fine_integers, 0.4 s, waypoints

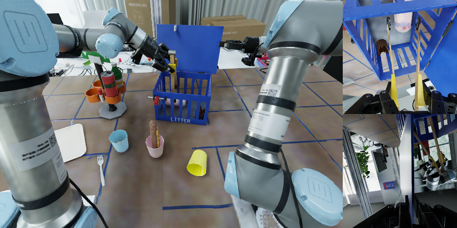R 675 -305 331, 15 99 2, -97 14 20, 13. L 564 -69 281, 0 -74 -67, 94 -24 26, 51. Camera -144 -25 651, 73 -3 -68, -6 -100 -2
67490,-30505,33069,-9690,13939,12606,1328,56407,-6898,28090,19589,13569,-6086,5134

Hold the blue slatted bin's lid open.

67501,-30516,33061,-9692,13937,12591,1300,56900,-6812,25586,19506,13522,-6121,5063
